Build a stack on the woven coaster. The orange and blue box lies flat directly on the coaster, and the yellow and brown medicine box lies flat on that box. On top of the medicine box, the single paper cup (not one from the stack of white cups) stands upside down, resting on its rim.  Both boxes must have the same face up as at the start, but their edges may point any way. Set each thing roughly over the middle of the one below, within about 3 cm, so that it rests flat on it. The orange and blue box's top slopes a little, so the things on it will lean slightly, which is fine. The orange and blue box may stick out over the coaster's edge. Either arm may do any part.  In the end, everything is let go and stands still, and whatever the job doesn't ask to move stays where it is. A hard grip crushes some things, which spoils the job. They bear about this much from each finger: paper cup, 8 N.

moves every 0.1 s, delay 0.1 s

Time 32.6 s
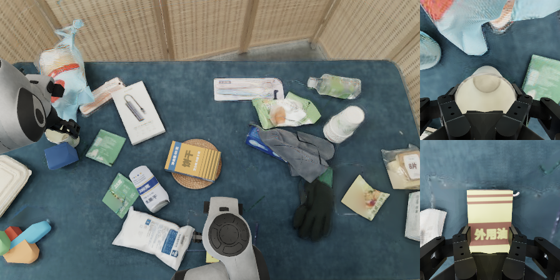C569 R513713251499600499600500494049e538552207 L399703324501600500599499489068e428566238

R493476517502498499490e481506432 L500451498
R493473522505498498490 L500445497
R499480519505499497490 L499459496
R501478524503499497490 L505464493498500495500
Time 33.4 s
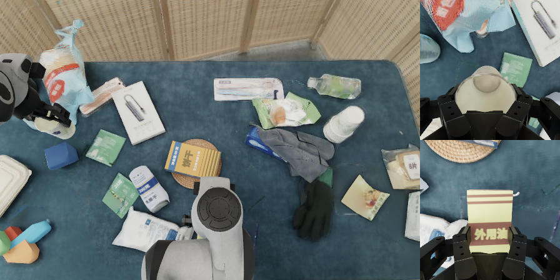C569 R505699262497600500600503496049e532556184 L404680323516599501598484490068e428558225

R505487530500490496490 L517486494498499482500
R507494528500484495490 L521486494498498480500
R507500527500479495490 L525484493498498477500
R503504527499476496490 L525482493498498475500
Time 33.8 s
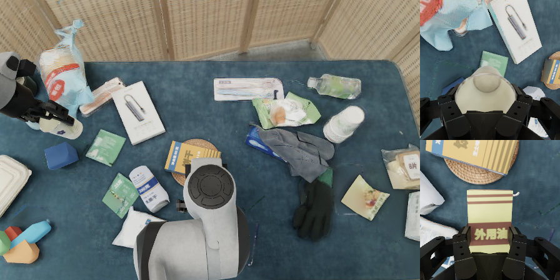C569 R503693271499600502600501507049e530556184 L411675321536593501593464492068e426557224

R500507525498474497490 L525481493498498475500
R496509526498474499490 L525481493498498475500
R494509527498474500490 L525482494497499475500
R492509527498474501490 L526483494497499475500
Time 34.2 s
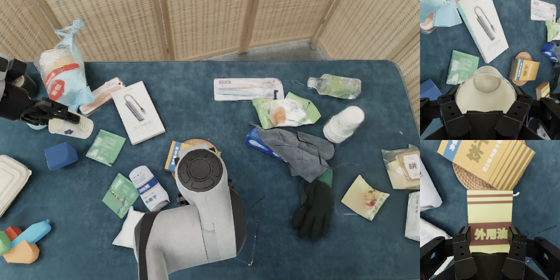C569 R504692278504600504595495532049e529556191 L419669319560580502580440494068e424557223

R491509526499474502490 L525485495497499475500
R490507527499474502490 L524487495497499475500
R489506526499473502490 L524489495497499474500
R489504527499473503490 L524490495496499474500
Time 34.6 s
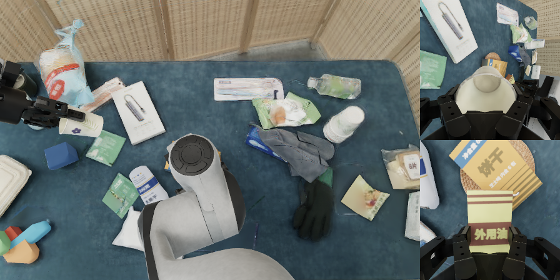C569 R502694285507600505583492556049e531554202 L428662316579561503561421495068e422558224

R488502528499473503490 L524490495496499474500
R489500529500473503490 L524490494496499474500
R491498530501473502490 L524489493496499474500
R491498530502473501490 L524489492496499474500
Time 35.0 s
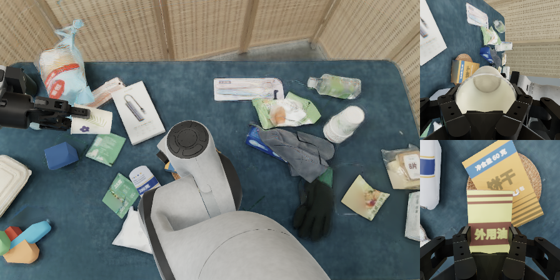C569 R499696292505600504564494576049e531555211 L436656315593537505537407497068e419560227

R493499530502474501490 L524489490496499474500
R494500530503475500490 L524489490497499475500
R496502531503476498490 L520492490497500479500
R497503531503476497490 L517495491497500482500
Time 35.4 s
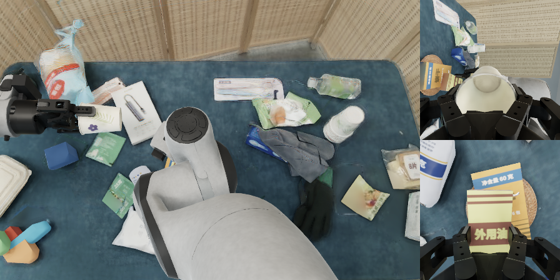C569 R496695299501600505541495591049e529556215 L444651314599512507512401497068e417563230

R499509526503483497490 L510499493497501489500
R501514520502489498490 L505501495497501493500
R503517514502494498490 L501502496497501496500
R504516512502497499490 L500502496497501497500
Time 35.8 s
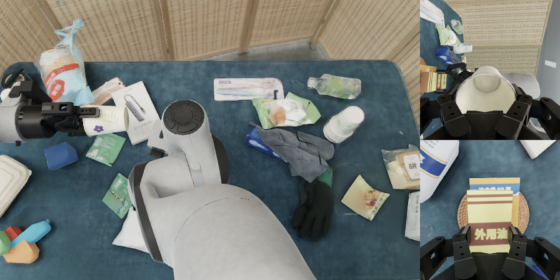C569 R494697303501600506524494597049e525559217 L447650313600502507502400497068e416564232

R503511512503499499490 L500503496497501498500
R503508512503499500490 L501503496497501498500
R502507512503500500490 L501503496497502498500
R502508512503500501490 L501503497497501499500
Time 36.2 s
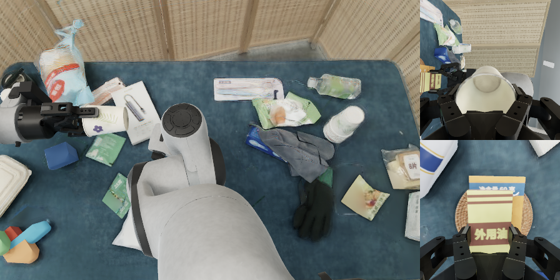C569 R494701303503600506522494597049e521561219 L447650313600500507500400498068e415564232

R503509512503500501490 L500503498
R504507512503500500490
R504505513503500500490
R503502513503500500490
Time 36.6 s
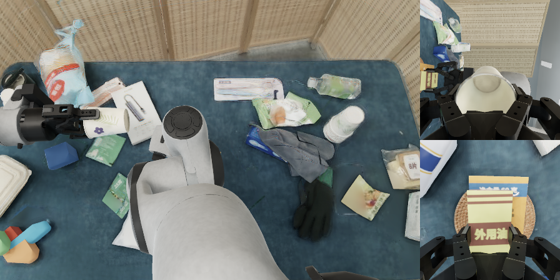C569 R494703303502600506521494597049e519562219 L447651312600499507499400499068e415565233

R502500512503500501490
R502500512503500501490
R503500512503500500490
R503500510
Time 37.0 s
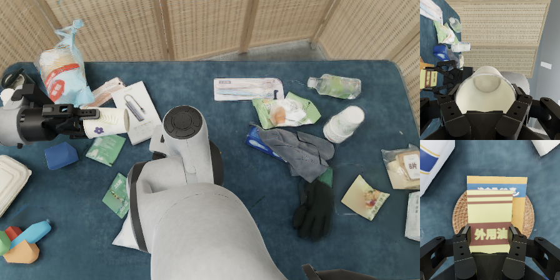C569 R494703304502600507521493597049e519562220 L447651312600499507499400500068e415565233

R503501507
R502501504
R501501502
hold
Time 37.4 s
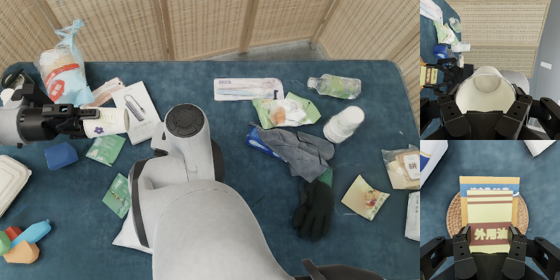C569 R495703306502600508522492597049e519563221 L447651312600499507499400500068e415565233

hold
hold
hold
hold
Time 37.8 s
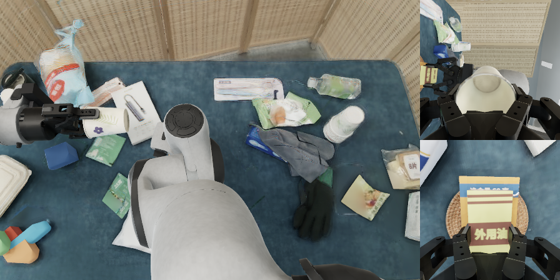C569 R495703306502600508521491597049e518563221 L447650312600500507500400500068e415565233

hold
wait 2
R501500500500500500536
R501500500500500500536
R501500500500500500536
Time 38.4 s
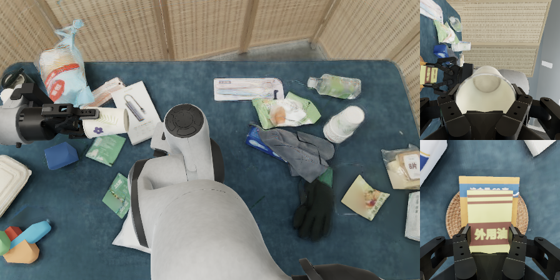C569 R495703307502600508521491597052e518563221 L447650312600500506500400500068e415565233

R501500499500500500530
R500500498500500500516
R500499498
R499499498
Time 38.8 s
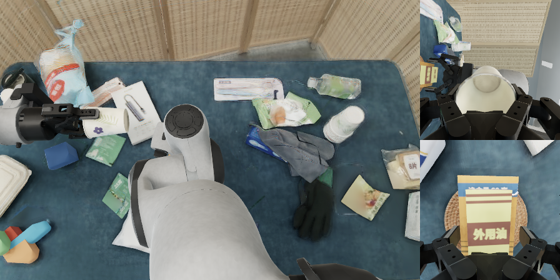C569 R495704307502600509521491597085e518563221 L447650312600500506500400500068e415565233

R500499498
R500499498
R500499498
R499499498
R500499498
R500499498
R500499498
R500499498
R500486498
R500474498
R495453498499500503500
R489437495497499507500
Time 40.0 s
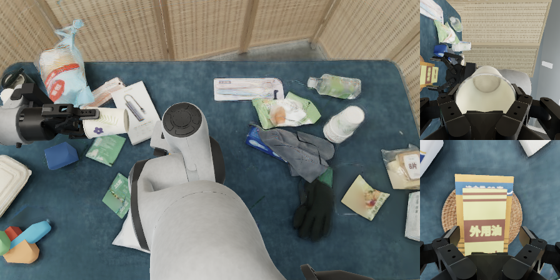C569 R496700309504599511519488597085e520562219 L447651312600500506500400500068e415565233

R476432495496496515500
R466434496494493522500
R460438498493491526500
R459439502494488526500
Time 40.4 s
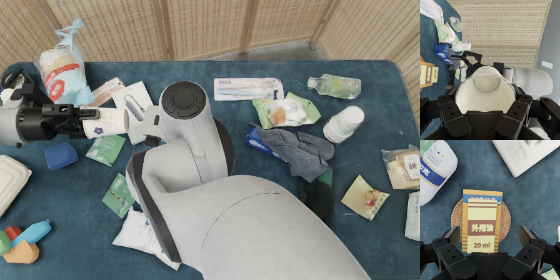C569 R489683310493599511515490598085e534555216 L447651312600500506500400500068e415565233

R458440505495487527500
R458440507495487527500
R458444508496487525500
R459448508496488523500
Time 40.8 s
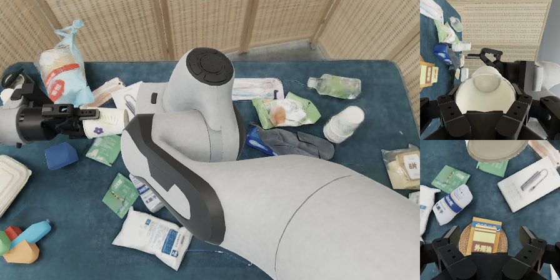C569 R477666311468595504504497600085e547552218 L447651312600500506500400500068e415565233

R459464506497491517500
R459478504498494512500
R469491503499497506500
R473503503
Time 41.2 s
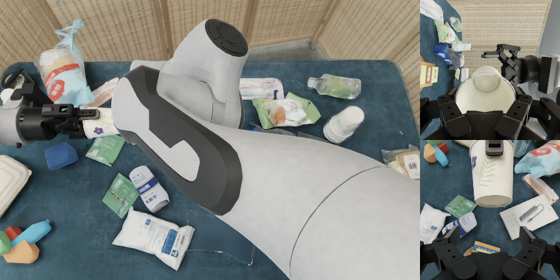C569 R467655312451587498495500600085e548552218 L447651312600500506500400500068e415565233

R475508504
R476509504
R479507505
R481505505
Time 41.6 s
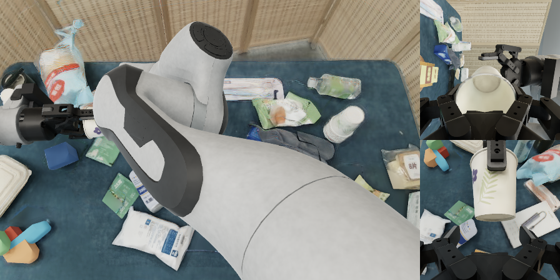C569 R461657311451587497495500600085e541553217 L447651312600500506500400500068e415565233

R482503505
R483502505
R484502504
R484503504
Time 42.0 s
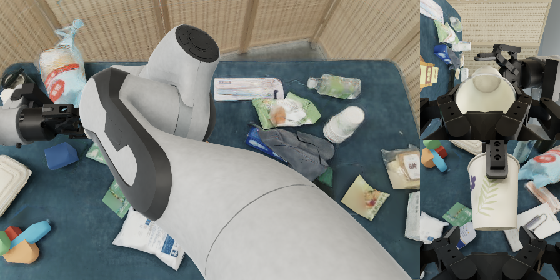C569 R458658311452587498495500600085e535554216 L447651312600500506500400500068e415565233

R485503504
R487502505
R490501505
R492500506
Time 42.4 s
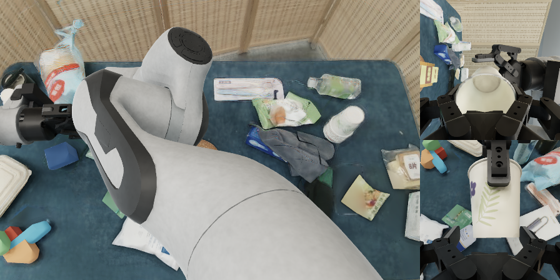C569 R456659311452588498495500600085e533555216 L447651312600500506500400500068e415565233

R493500505
R493500505
R493500505
R494500505
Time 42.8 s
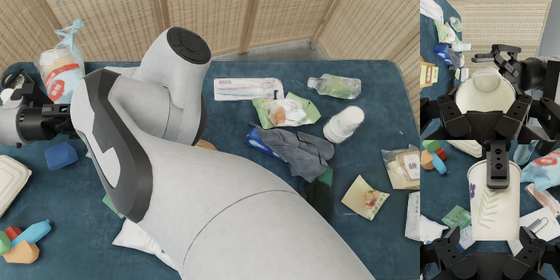C569 R455659311451587497495500600085e532555216 L447651312600500506500400500068e415565233

R496501504
R498501502
hold
hold
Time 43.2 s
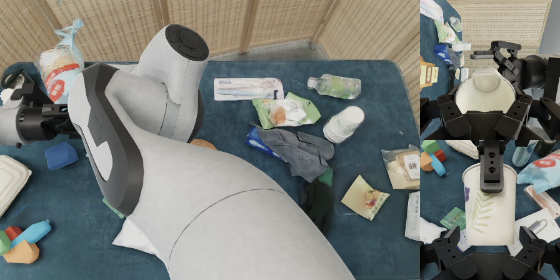C569 R454659312451587497494500600085e529556216 L447651312600500506500400500068e415565233

hold
R500498499
R500498499
R500498499
R501498499
R501498499
R501498499
R500498499
R499500500500500501466
R497502500500499501466
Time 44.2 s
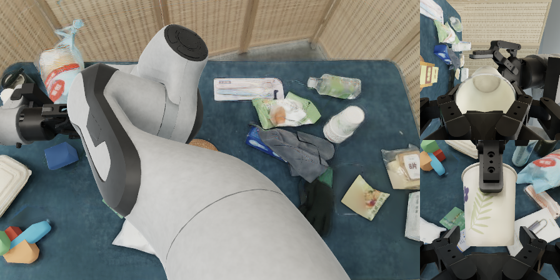C569 R454659313451587497495500600085e529556216 L447650312600500506500400500068e415565233

R497502500500499501466
R498503500500500500481
R498503501
R499503501
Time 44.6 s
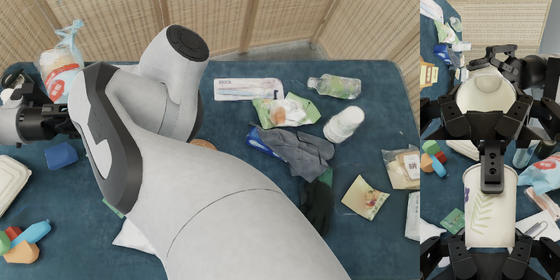C569 R453659312450586497494500600051e529556216 L447650312600500506500400500068e415565233

R499503501
R499503501
R499503501
R499503501
R499502502
R499502502
R499502502
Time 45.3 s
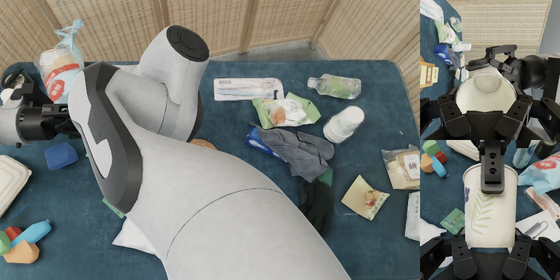C569 R453660312450586497494500600051e529556216 L447651312600500507500400500068e415564233

R499502502
R499501502
hold
hold
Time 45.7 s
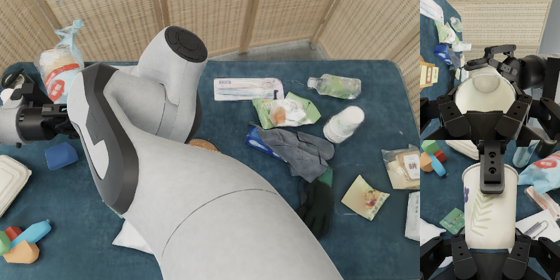C569 R453660312450587497494500600051e528557216 L447651312600500507500400500068e415564233

hold
hold
hold
L500500500500501500517
L500500500500501500517
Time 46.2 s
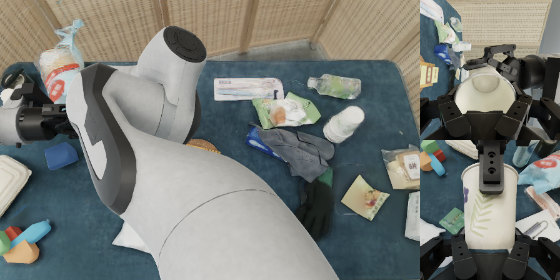C569 R453660313450587497494500600051e528557216 L447651312600500507500400500068e415564233

L500500500500501500516
hold
R501501499
R501501498
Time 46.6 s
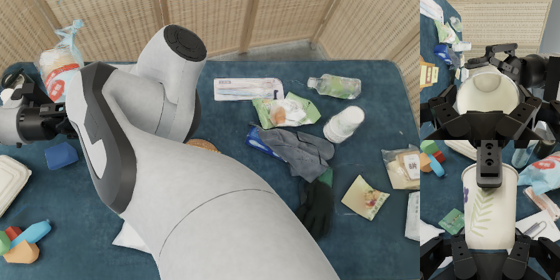C569 R452660313450587497494500600051e528557216 L447650312600500506500400500085e415565233

R501501498
R501501498
R501501498
R501501498
R501501498
R501501498
R501501498
R501501498 L489500500
L479501499
R511500499 L465500499
R521500500500500499500 L454500499
R525499500 L455500500
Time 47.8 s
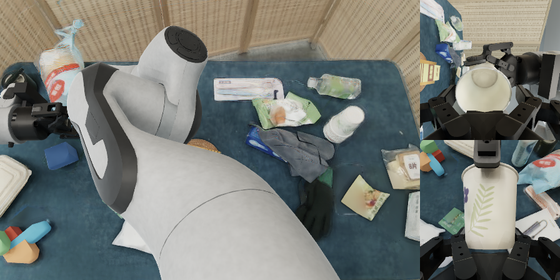C569 R453661313450587498495500600051e528557216 L442650311600501505501400500085e414565233

R528499497501499493500 L454499501
R528498494501498488500 L455497501
R523497490501498487500 L458496501
R519498489501499485500 L456494501
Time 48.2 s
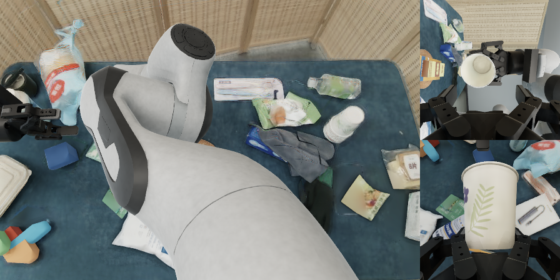C569 R462662315459591499496499600051e529556216 L428648310600501506501400499085e409567234

R519500489501499483500 L454493501
R517501491501499485500 L461495502
R520502491501499482500 L466496502
R524504492501500478500 L470497502
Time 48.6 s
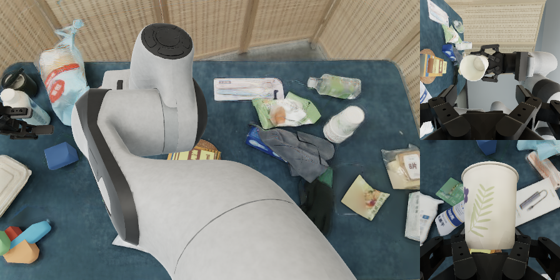C569 R466663313474597502496497600051e530556214 L416646309600501506501400499085e404570234

R529505493501500474500 L481499502
R530506495502501472500 L488500503
R531506498503501470500 L495501503
R531504501504501468500 L498501502
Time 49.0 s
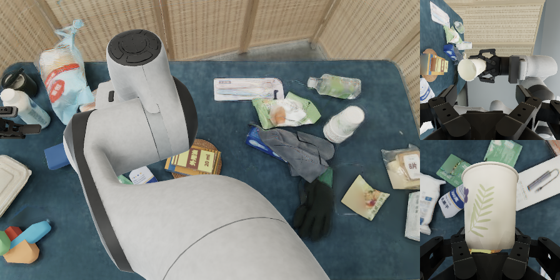C569 R473665309495600501496498600051e527556211 L410645309600501506501400499085e402571235

R531503503504501467500e446526476 L498501502
R532501504505501467500 L498500502
R532500504505501466500 L498500502
R533499504505501466500
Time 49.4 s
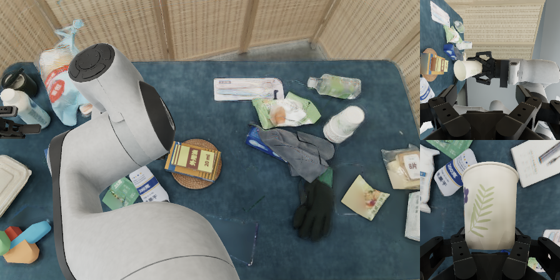C569 R480668307522598503496498600051e516561206 L410645310600501506501400500085e401572235

R532498503505500466500
R530498503505500467500
R529498502505501467500
R529498502505501467500
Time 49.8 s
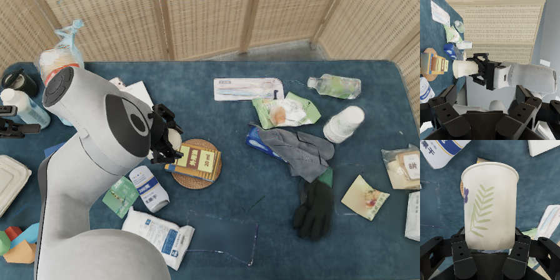C569 R488670306549587506495495600051e504570201 L409646310600500505500400501085e401572236

R529497502505501467500
R529497503504501467500
R528496504504501468500
R527496505504501468500
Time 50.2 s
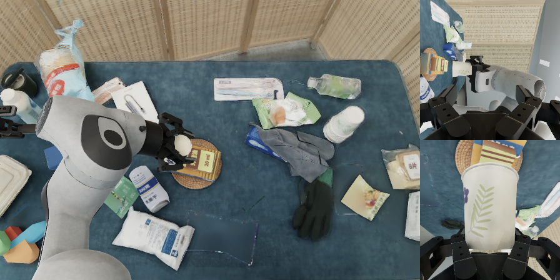C569 R496672304571570509494493600051e495580198 L409645310600500506500400500085e401572236

R522504506504501473500
R517510506503501479500
R511508506502501485500
R507506507502501489500
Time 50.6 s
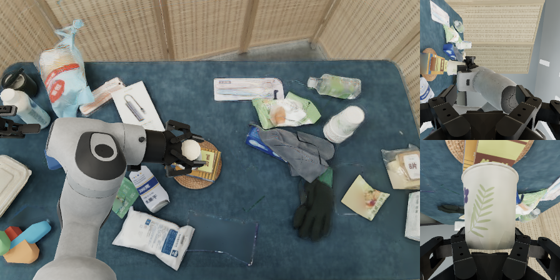C569 R502677303585552510493492599051e487591196 L409645310600500505500400500085e401572236

R503503506501501493500
R500502506501501495500
R499502505500501497500
R499501505
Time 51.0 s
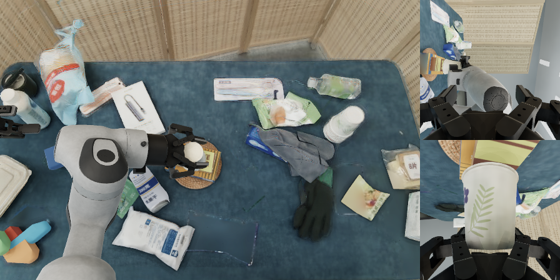C569 R503681304587548511493491599051e485596197 L409645310600500505500400500085e401572236

R500501505
R500502505
R499504505
R499505506
